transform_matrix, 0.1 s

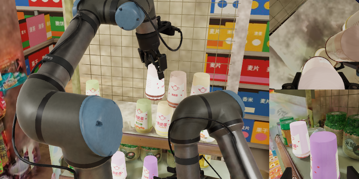R 381 17 97, 44 86 -25, 88 -47 -7, 87. L 424 58 516, 18 -18 -97, -69 -73 1, 62. Camera -537 -115 883, 88 23 -40, 26 -97 0
right matrix: 0.183 0.880 0.438 0.381 0.190 -0.469 0.863 0.017 0.965 -0.074 -0.253 0.097; gripper: 0.087
left matrix: 0.704 -0.686 0.181 0.424 -0.662 -0.727 -0.183 0.058 0.258 0.009 -0.966 0.516; gripper: 0.062

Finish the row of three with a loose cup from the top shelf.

right matrix: 0.117 0.878 0.464 0.394 0.233 -0.479 0.846 0.009 0.965 0.009 -0.261 0.095
left gripper: 0.022
